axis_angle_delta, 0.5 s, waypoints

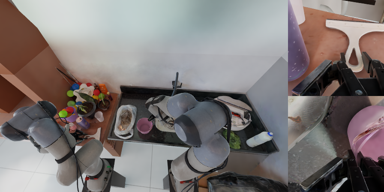R 388 -69 78, 4 46 -89, -74 61 29, 9. L 257 515 -18, 26 -81 -52, -95 -31 0, 35. Camera -126 -64 1058, 63 4 -78, 3 -100 -3

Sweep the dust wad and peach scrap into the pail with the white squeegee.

right position: 0.1 0.3 -0.3; rotation: 0.80 0.43 0.42 0.9; gripper: 0.0
left position: 0.0 0.0 0.0; rotation: -0.68 -0.27 -0.68 0.2; gripper: 0.0
